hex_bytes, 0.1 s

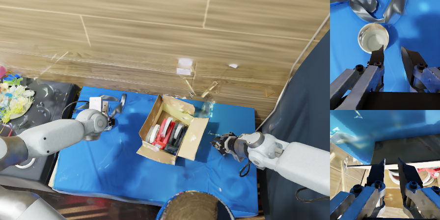R 222 1038 414, -36 83 43, -65 10 -75, 16. L -227 1085 525, 1 89 45, 100 0 -2, 23. Camera 1181, 2 88 47, 100 -2 0

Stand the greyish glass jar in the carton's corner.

800800800800800800D6F81980988D7F680E801C15
